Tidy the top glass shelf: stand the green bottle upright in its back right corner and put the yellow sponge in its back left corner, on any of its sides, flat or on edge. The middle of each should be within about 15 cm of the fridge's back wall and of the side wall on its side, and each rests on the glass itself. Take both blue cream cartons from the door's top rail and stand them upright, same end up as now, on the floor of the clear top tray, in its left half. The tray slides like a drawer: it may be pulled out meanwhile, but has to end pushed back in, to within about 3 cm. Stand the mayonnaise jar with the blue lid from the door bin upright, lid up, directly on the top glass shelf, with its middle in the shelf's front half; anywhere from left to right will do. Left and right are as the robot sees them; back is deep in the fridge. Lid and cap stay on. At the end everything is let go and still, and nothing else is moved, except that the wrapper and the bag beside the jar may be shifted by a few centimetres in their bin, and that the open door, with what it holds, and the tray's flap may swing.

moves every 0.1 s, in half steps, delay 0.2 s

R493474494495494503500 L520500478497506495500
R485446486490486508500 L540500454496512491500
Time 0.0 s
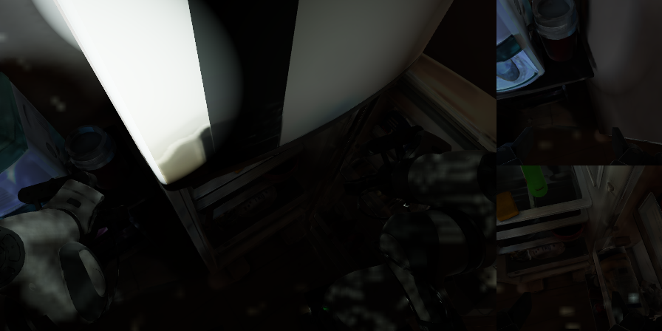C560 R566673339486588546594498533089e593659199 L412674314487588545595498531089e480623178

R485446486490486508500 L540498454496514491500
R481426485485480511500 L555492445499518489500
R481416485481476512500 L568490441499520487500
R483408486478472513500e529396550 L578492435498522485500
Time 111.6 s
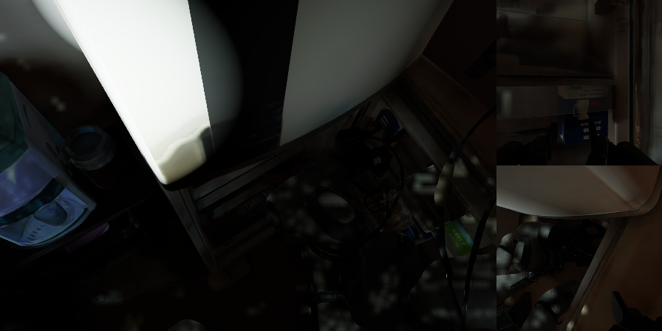C560 R596609357444575466548563561089e609605287 L578657360577515563437499577036e515633204

L493500519498494501479e499488514
L503502511498494501488
L511504507
L515506506
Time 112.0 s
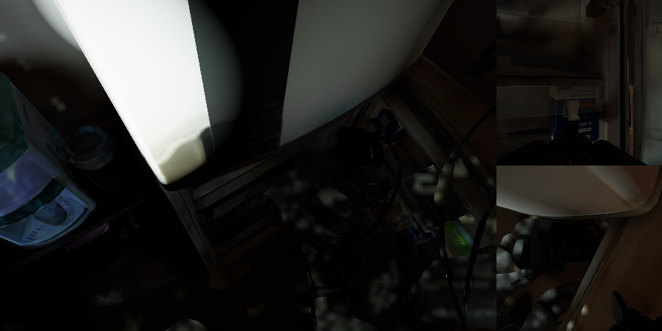C560 R596609357444575466548563561089e609605287 L577656363576517563436499577001e515632205

L519510505
L519512505
L519512507
L519510507
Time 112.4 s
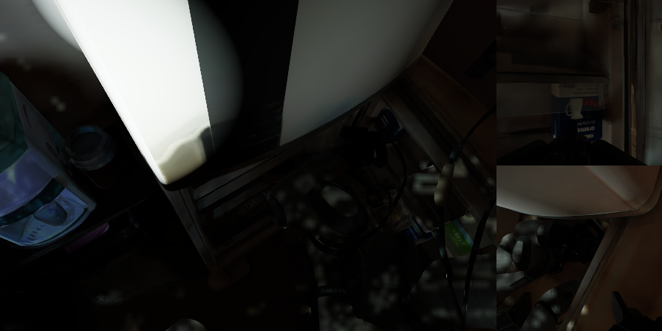C560 R596609357444575466548563561089e609605287 L579656362576517563436499577000e515631206

L521510507
L523510508
L525510506
L526510504
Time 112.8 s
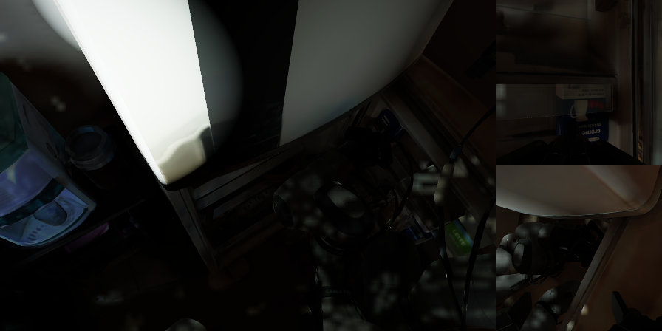C560 R596609357444575466548563561089e609605287 L581656362576517563436499577000e515631206

L526510504
L524512502
L524512502
L525512498
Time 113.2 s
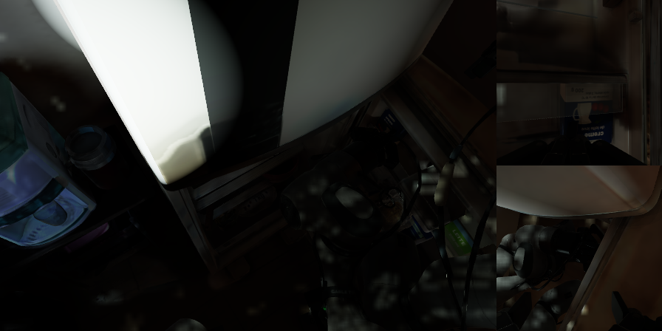C560 R596609357444575466548563561089e609605287 L585656362575517563436499577000e516632206

L528512495
L526512496
L529510491
L532510485
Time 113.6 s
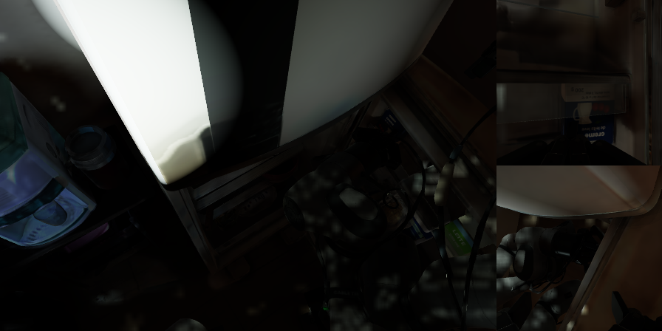C560 R596609357444575466548563561089e609605287 L585656362575518564435499576000e516632206

L532510485
L532510485
L532510485
L532510485
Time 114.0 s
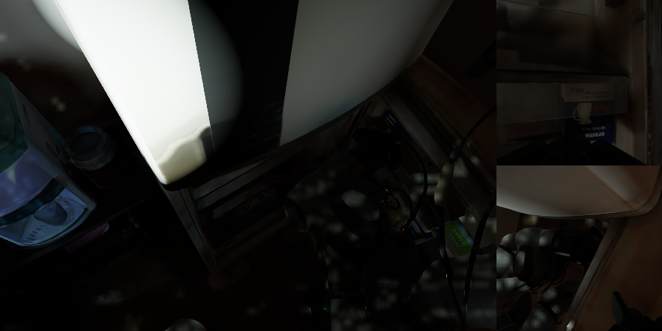C560 R596609357444575466548563561089e609605287 L585656362574518565434499575000e516632206

L532510485
L532510485
L532510485
L532510485
L532510485
L532510485
L532510485
L532510485
L532510485
L532510485
L532510485
L532510485
L532510485
L532510485
L532506485
L531504485
L531500485
L531496485
L531496485
L531496485
L531496485
L531496485
L530496487
L528496488
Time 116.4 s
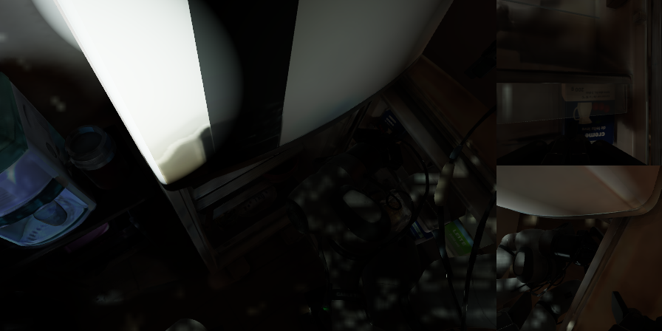C560 R596609357444575466548563561089e609605287 L586656361574518565434499575000e516632206

L525496492
L522494493
L520494495
L519494497
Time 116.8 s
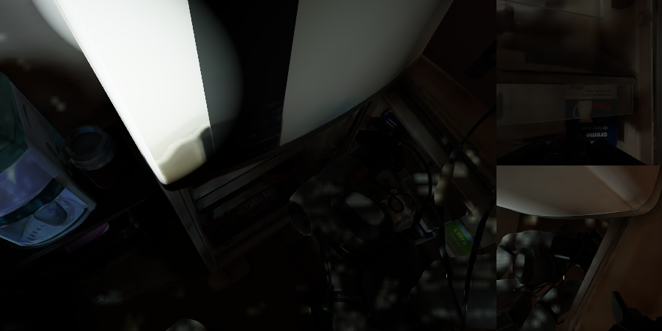C560 R596609357444575466548563561089e609605287 L587656360574518565434500575000e515632205

L517494496
L517494496
L515494498
L515494498
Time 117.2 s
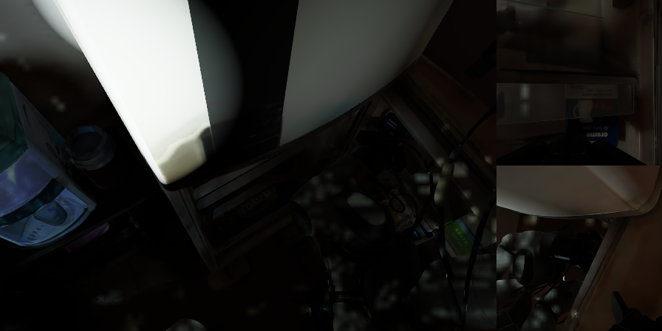C560 R596609357444575466548563561089e609605287 L587656360574518565434500575000e515632205

L513496497
L513496499
L513496499
L511496499
L511496499
L511496499
L511498499
L509498498
L508498500
L508498500
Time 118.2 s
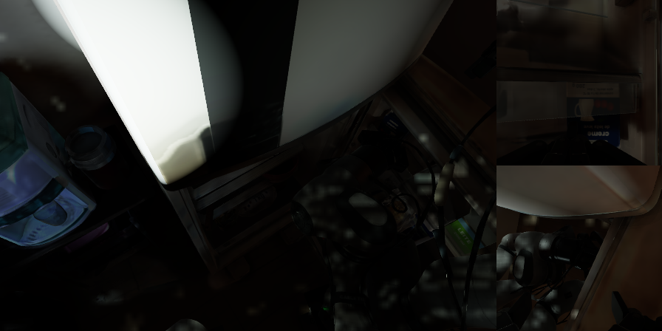C560 R596609357444575466548563561089e609605287 L588656360574518565434500575000e515632205

L508498500
L508498500
L508498500
L508498500
L508498500
L508498500
L508498500
L511498497
L512498493
L512498493
L512498493
L505500487
L498502481
L492502475
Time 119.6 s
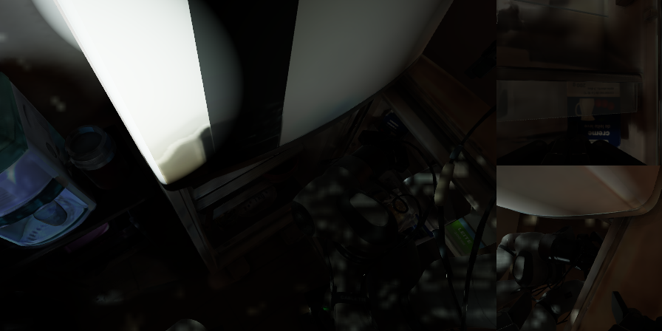C560 R596609357444575466548563561089e609605287 L589656359574518565434500575000e515632205

L484504471
L475506469
L462510472
L451514490500496500540
L447518507502492500540
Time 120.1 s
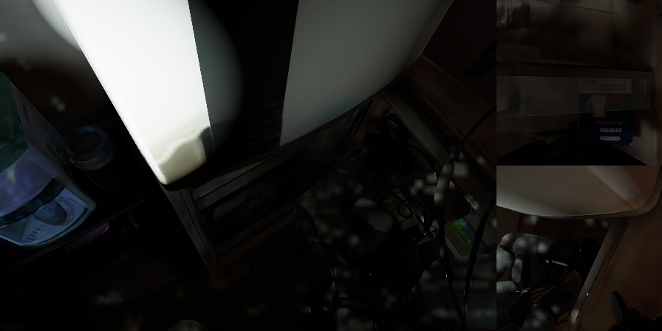C560 R596609357444575466548563561089e609605287 L590654356575517564435500576000e514632203

L452518513502492500540
L454516518502492500540
L457514522502492500540
L458512527502490500540
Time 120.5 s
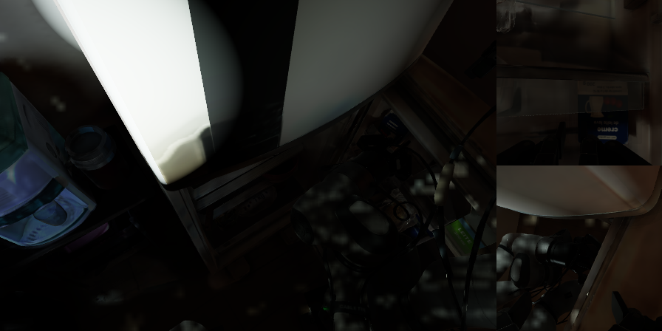C560 R596609357444575466548563561089e609605287 L588655355574518564435501576025e513632202

L461512523502492500533
L465514526502492500524
L469514527502492500515
L472514528502492500506
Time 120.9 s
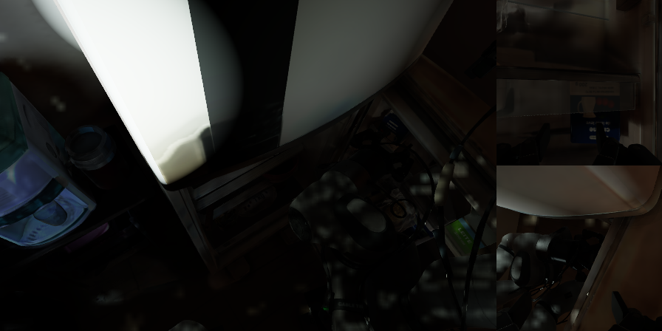C560 R596609357444575466548563561089e609605287 L586655357574518565433501575061e514632203

L475514525502492500500
L479514519502492500500
L480516516502494500500
L478516515501494502500
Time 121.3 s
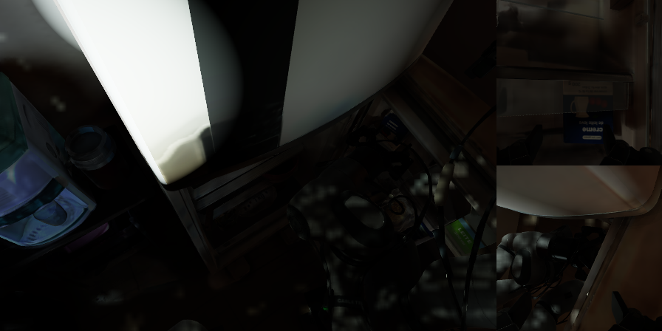C560 R596609357444575466548563561089e609605287 L585655359573518566433501574072e514632203

L476516515501492502500
L476514515503492503500e515522498
L478514513501494502500
L484512508
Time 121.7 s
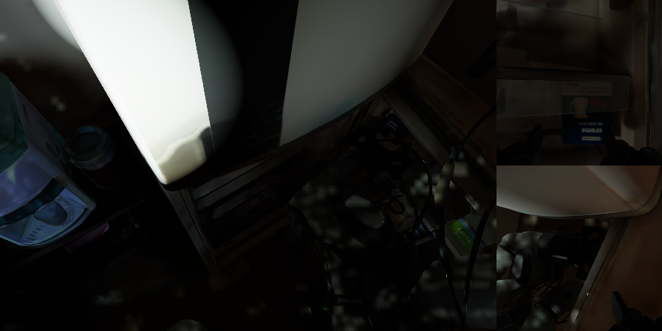C560 R596609357444575466548563561089e609605287 L585656360572518567432501573072e515632204

L487508503
L492504498
L497500495
L501498494
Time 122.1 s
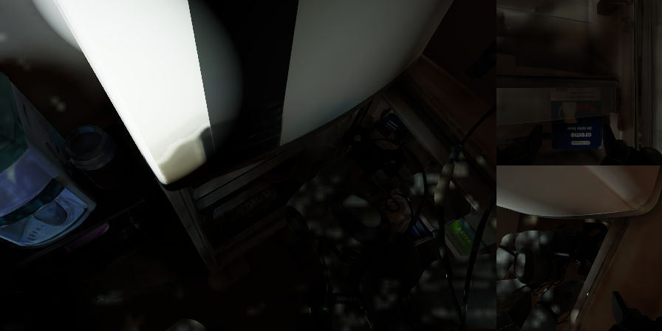C560 R596609357444575466548563561089e609605287 L583657362570518569430499572072e516634204

L501498494
L501498494
L501498494
L501498494
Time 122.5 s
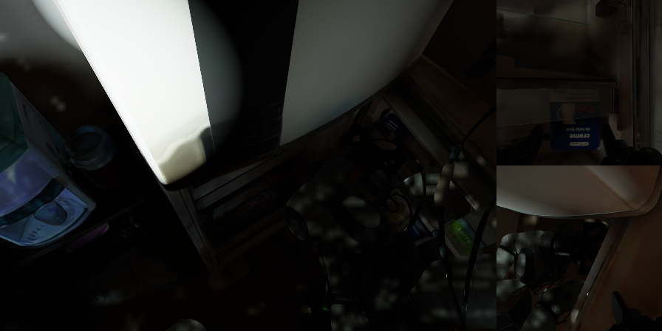C560 R596609357444575466548563561089e609605287 L582657362570518569430499571072e516635204

L501498494
L501498496
L499496498
hold
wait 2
